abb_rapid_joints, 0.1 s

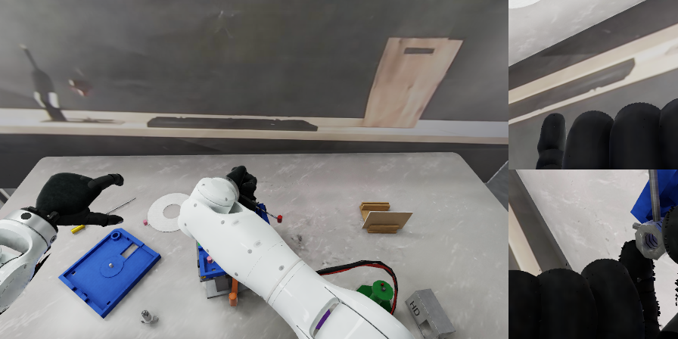R joints -52 -103 43 -59 -122 2 65, 548 -1 132, -3 -35 -94, -99 10 -1, 18, tips 6 -134 182, 14 -155 184, 2 -129 114, 45 -151 89, 21 -128 75. L joints 61 -2 -27 -115 28 25 18, 474 315 225, 38 -36 -85, 92 17 34, 69, tips -52 114 210, -45 193 197, -16 130 115, -2 131 104, 11 127 97. Camera 86 -10 711, 72 0 -70, 1 -100 1
T_ROB_R: MoveAbsJ [-52.4,-102.6,42.5,-59.5,-122.2,2.0,65.2], vmax, fine, tool0;
T_ROB_R: g_MoveTo 17.6;
T_ROB_R: Set_thumb [5.7,-133.5,182.3];
T_ROB_R: Set_index [13.6,-154.8,183.7];
T_ROB_R: Set_middle [2.0,-129.4,113.8];
T_ROB_R: Set_ring [44.7,-150.8,88.9];
T_ROB_R: Set_little [21.0,-127.6,74.9];
T_ROB_L: MoveAbsJ [60.7,-2.2,-26.8,-115.1,27.6,25.1,18.0], vmax, fine, tool0;
T_ROB_L: g_MoveTo 69.2;
T_ROB_L: Set_thumb [-52.4,113.9,209.7];
T_ROB_L: Set_index [-45.3,192.9,197.5];
T_ROB_L: Set_middle [-16.1,130.4,115.4];
T_ROB_L: Set_ring [-2.1,131.3,104.1];
T_ROB_L: Set_little [11.4,127.2,97.5];

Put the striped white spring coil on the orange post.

T_ROB_R: MoveAbsJ [-52.9,-102.4,42.9,-60.4,-121.7,1.9,65.6], vmax, fine, tool0;
T_ROB_R: g_MoveTo 7.6;
T_ROB_R: Set_thumb [4.9,-133.4,182.6];
T_ROB_R: Set_index [13.6,-154.8,183.8];
T_ROB_L: g_MoveTo 70.5;
T_ROB_L: Set_thumb [-51.9,114.1,209.8];
T_ROB_L: Set_index [-45.0,192.6,197.5];
T_ROB_L: Set_little [11.4,127.2,97.4];
